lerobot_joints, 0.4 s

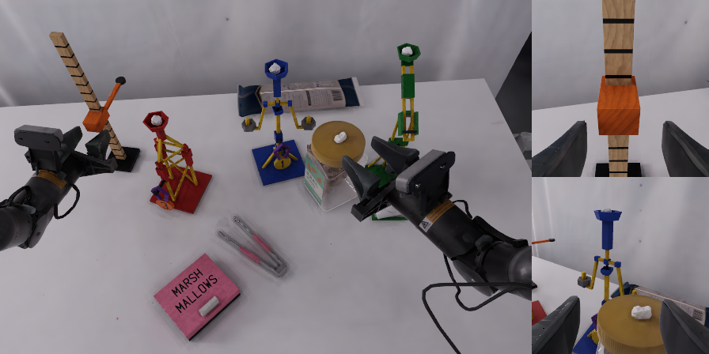R joints 14 93 -30 -29 -61 16, 385 -137 211, 83 56 -2, 56 -83 0, 54. L joints 12 116 -57 38 -50 -28, 518 331 140, 96 -22 -19, -22 -97 1, 47. Camera 3 5 707, 58 1 -82, -4 -100 -4
{"right_j1.pos": 13.9, "right_j2.pos": 93.4, "right_j3.pos": -30.2, "right_j4.pos": -29.0, "right_j5.pos": -60.9, "right_j6.pos": 15.9, "right_grip.pos": 52, "left_j1.pos": 12.0, "left_j2.pos": 116.3, "left_j3.pos": -56.6, "left_j4.pos": 38.4, "left_j5.pos": -50.4, "left_j6.pos": -27.7, "left_grip.pos": 45}

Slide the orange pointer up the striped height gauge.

{"right_j1.pos": 13.9, "right_j2.pos": 93.4, "right_j3.pos": -30.2, "right_j4.pos": -29.0, "right_j5.pos": -60.9, "right_j6.pos": 15.9, "right_grip.pos": 52, "left_j1.pos": 12.1, "left_j2.pos": 115.7, "left_j3.pos": -57.5, "left_j4.pos": 38.0, "left_j5.pos": -50.2, "left_j6.pos": -28.0, "left_grip.pos": 46}
